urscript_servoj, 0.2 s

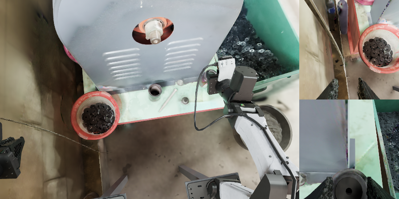R joints -13 90 49 1 -11 -9, 422 -288 117, 77 0 -64, 1 -100 0, 39. L joints 39 73 89 -77 28 39, 258 329 305, 63 -10 -77, -14 -99 1, 24. Camera 185 -2 801, 25 -4 -97, -17 -99 0
servoj([-0.2326, 1.5703, 0.8530, 0.0097, -0.1900, -0.1562]) # right
rq_move(149) # right
servoj([0.6791, 1.2719, 1.5465, -1.3396, 0.4939, 0.6854]) # left
rq_move(189) # left

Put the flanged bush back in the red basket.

servoj([-0.2290, 1.5707, 0.8382, 0.0031, -0.1779, -0.1519]) # right
rq_move(150) # right
rq_move(188) # left
